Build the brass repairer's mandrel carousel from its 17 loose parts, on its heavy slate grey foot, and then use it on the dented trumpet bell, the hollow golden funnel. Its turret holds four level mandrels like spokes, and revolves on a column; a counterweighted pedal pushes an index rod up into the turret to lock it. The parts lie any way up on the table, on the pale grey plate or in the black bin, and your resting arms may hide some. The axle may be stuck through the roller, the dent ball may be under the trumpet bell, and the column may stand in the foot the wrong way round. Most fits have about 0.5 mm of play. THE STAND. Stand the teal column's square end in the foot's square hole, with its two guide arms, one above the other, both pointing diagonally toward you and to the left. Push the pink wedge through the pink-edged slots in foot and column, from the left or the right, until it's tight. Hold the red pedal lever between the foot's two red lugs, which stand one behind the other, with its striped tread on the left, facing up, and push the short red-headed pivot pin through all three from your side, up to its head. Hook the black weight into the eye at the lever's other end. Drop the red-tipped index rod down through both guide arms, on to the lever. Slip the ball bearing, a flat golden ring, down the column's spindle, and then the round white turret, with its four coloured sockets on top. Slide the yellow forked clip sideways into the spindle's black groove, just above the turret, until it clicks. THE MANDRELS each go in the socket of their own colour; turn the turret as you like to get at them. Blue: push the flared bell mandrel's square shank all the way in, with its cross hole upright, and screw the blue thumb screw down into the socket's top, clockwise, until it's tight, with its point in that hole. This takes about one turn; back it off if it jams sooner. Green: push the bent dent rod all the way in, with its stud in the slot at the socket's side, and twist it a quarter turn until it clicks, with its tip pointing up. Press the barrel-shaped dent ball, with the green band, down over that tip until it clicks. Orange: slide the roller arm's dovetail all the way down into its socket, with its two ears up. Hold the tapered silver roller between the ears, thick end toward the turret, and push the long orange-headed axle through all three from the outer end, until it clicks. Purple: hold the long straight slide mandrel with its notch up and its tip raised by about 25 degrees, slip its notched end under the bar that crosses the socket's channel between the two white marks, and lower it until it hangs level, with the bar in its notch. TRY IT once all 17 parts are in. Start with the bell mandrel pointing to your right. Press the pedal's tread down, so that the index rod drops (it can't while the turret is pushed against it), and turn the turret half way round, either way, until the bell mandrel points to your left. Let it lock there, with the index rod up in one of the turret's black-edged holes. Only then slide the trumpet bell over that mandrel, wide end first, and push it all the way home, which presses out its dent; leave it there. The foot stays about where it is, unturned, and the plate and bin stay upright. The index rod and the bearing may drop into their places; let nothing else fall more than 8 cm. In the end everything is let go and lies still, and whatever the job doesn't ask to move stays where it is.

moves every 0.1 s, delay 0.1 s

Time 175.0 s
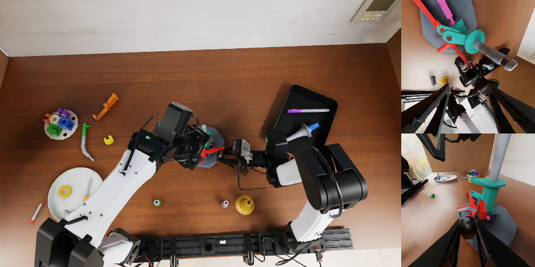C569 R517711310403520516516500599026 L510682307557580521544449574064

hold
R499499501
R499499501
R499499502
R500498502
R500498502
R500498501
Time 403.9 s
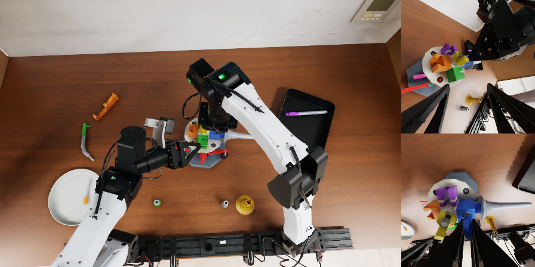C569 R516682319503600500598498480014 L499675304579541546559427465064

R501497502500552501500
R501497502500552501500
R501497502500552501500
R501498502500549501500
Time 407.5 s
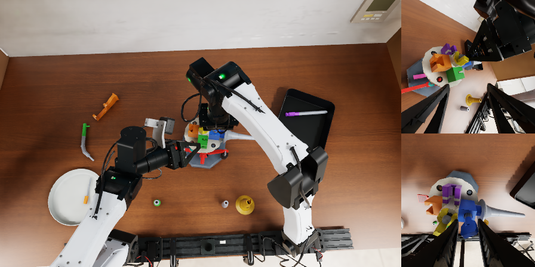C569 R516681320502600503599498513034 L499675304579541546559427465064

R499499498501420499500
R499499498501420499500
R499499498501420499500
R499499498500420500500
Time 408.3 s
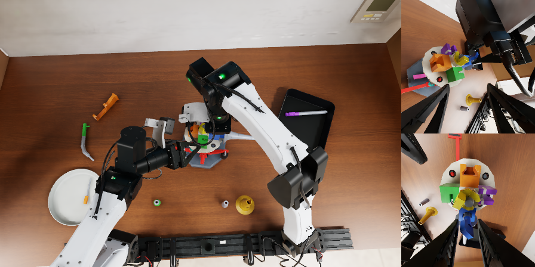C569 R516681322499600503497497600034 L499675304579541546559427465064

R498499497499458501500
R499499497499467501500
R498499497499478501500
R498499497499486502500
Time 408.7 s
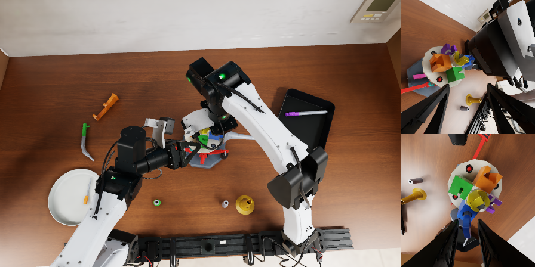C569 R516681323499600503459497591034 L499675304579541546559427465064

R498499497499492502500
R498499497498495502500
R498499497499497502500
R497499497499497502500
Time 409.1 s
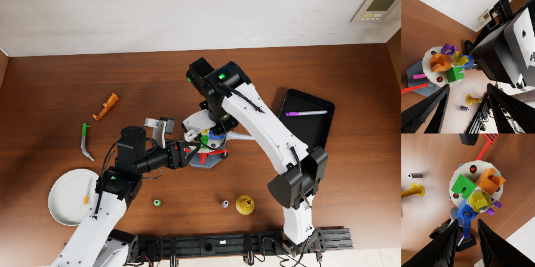C569 R515681323499600503452497588034 L499675304579541546559427465064

R498499497498498502500
R498499497
R498499498
R498499499
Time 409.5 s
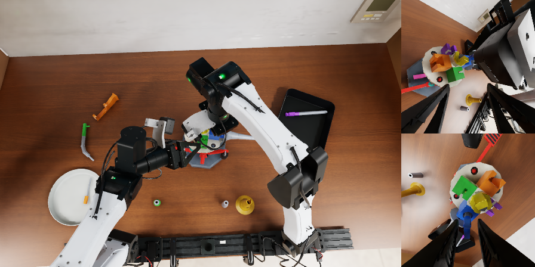C569 R515681322498600502450497587034 L499675304579541546559427465064

hold
hold
hold
hold
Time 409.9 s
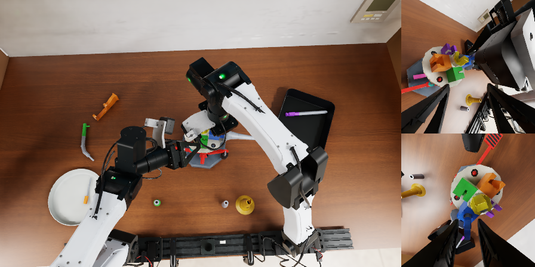C569 R514681322497600501450497587034 L499675304579541546559427465064

R500499500501500500480
R501499501500500500480
R501500501500507500491
R500500501500515500500
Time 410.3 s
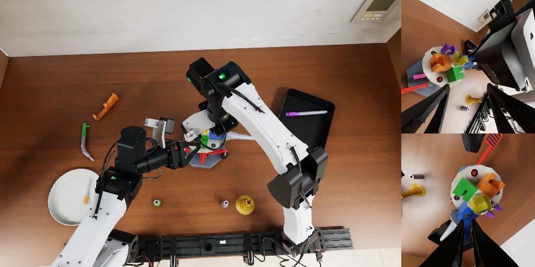C569 R514681322497600501450497587015 L499675304579541546559427465064

R501500500500529500500
R501499500500541501500
R501499499499549501500
R502500499499552501500
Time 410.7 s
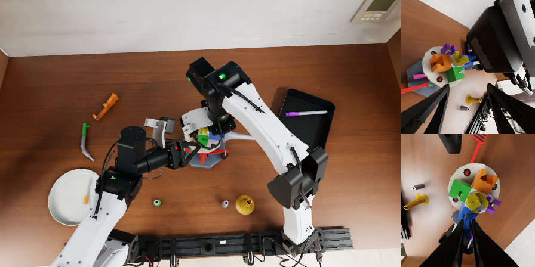C569 R515681322497600502473497596015 L499675304579541546559427465064

R502501499498553500500
R502501499498554500500
R501502499498555500500
R501502500499555501500
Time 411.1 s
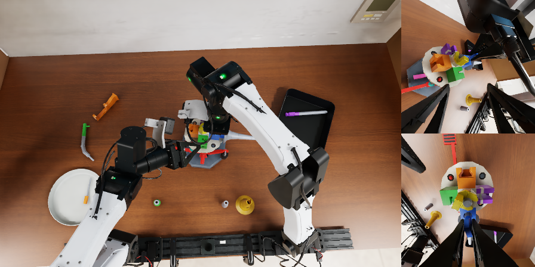C569 R515681322498600503522497597015 L499675304579541546559427465064

R501502500499555501500
R502502499498555500500
R502503499498554500500
R502503499498554500500
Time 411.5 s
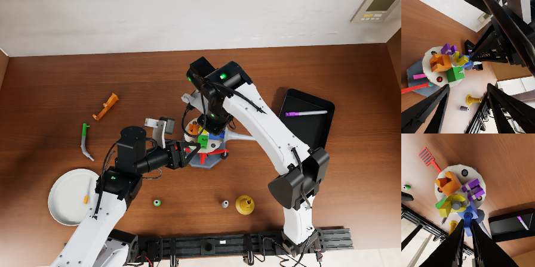C569 R516680321499600504567498574015 L499675304579541546559427465064

R502503499498554500500
R502503499498555500500
R502504499498555500500
R502504499498555500500
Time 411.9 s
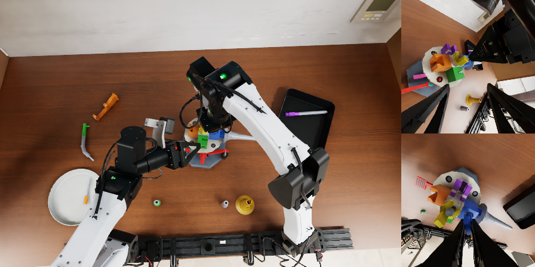C569 R516680320500600503595499532015 L499675304579541546559427465064

R502504499498555500500
R503504499498555500500
R503504499498552499500
R503504499498549499500
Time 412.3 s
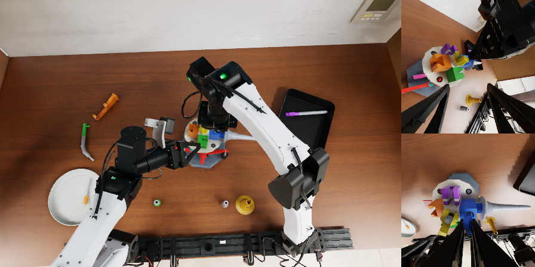C569 R515680319500600502598500482015 L499675304579541546559427465064

R503504499499542499500
R503505499499536499500
R503505499499529499500
R503505499499523499500
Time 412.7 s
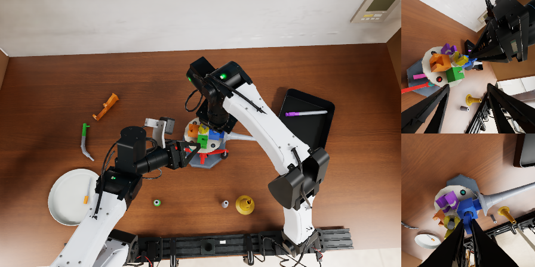C569 R514680319501600501584500446015 L499675304579541546559427465064

R503505499499516499500
R503505499499510498500
R503505500500507498500
R503505500500505498500
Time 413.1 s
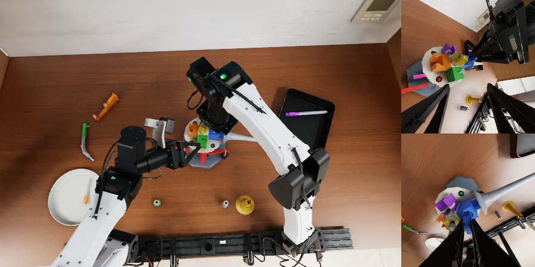C569 R514680319501600501577500436015 L499675304579541546559427465064

R503505500500505499500
R502505499499504499500
R502505499499504499500
R502504500499502498500
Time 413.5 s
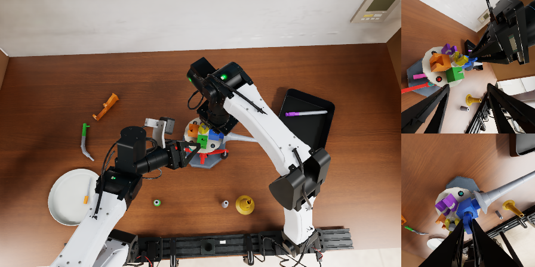C569 R514680319500600501575500434015 L499675304579541546559427465064

R502504500
R501504500
R501504500
R501504500
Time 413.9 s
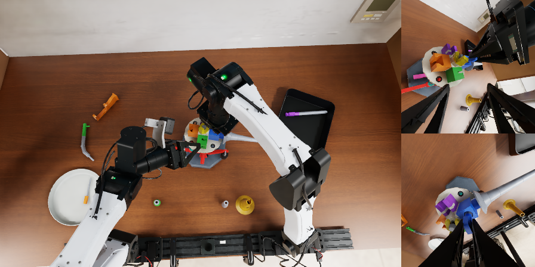C569 R514680319500600501574500433015 L499675304579541546559427465064

R502504500
R502504500
R501504500
R501504500
R501504501
R500504501500492499500
R499504500500484498500
R500504499500476498500
R500504500500472498500
R500501500500477500500
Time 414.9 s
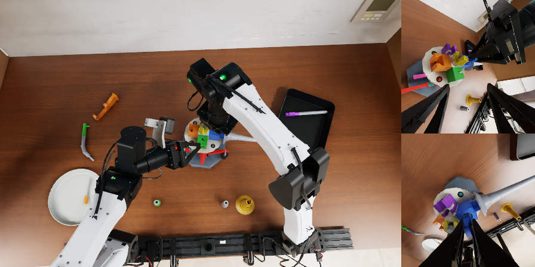C569 R515682319502600500581498441015 L499675304579541546559427465064

R499499501501484500500
R499498500501490501500
R499498500501493501500
R499497500501494501500
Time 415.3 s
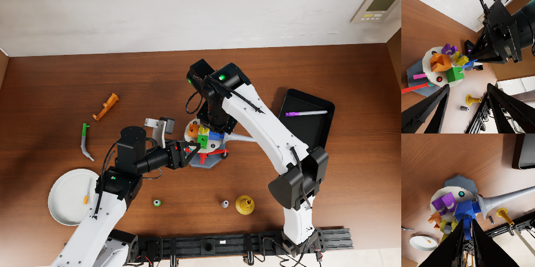C569 R515682319503600500587498451015 L499675304579541546559427465064

R499496501501495501500
R499496501501496501500
R499496501
R499496500
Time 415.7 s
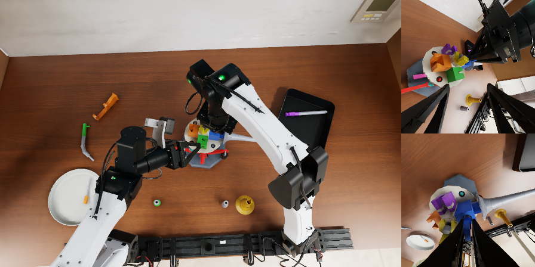C569 R516683319503600500589497455015 L499675304579541546559427465064

R499496500
R499496501
R499497501
R499496501
R499497500501501501517
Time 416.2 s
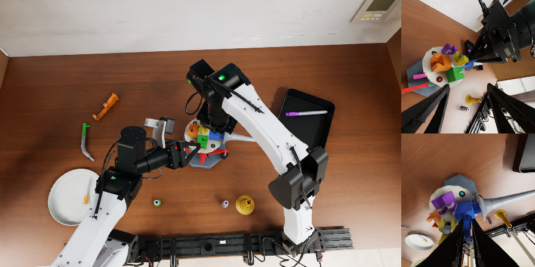C569 R516683319503600500590497456015 L499675304579541546559427465064

R499497501501501501517
R499497501501501501508
R499497500
R499497500
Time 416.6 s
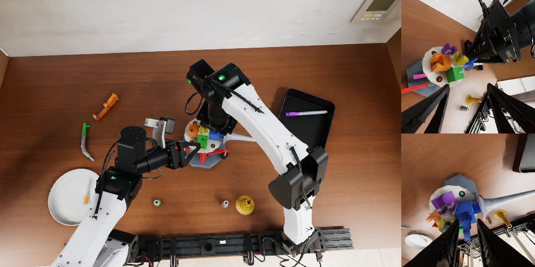C569 R516682319503600500590498456031 L499675304579541546559427465064

R499497500
R499497500
R499497500
R499498500
R500498500
R500498500
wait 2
